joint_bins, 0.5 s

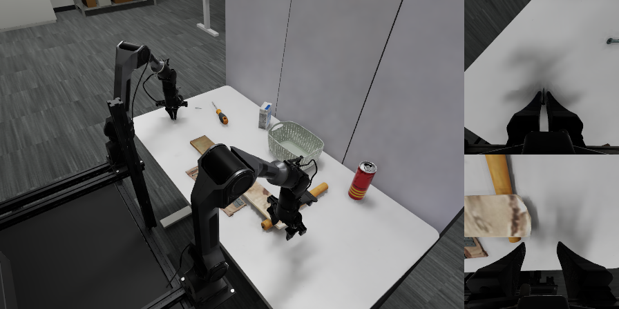R joints 0 92 -48 -1 50 0, 259 -306 72, -1 1 -100, -1 -100 -1, 56. L joints 32 114 -63 -3 41 -15, 293 488 12, 1 1 -100, 80 -60 0, 8. Camera -171 -643 840, 43 61 -67, 82 -58 1

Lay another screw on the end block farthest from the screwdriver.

128 128 128 128 128 128 142 127 112 122 131 151 124 0
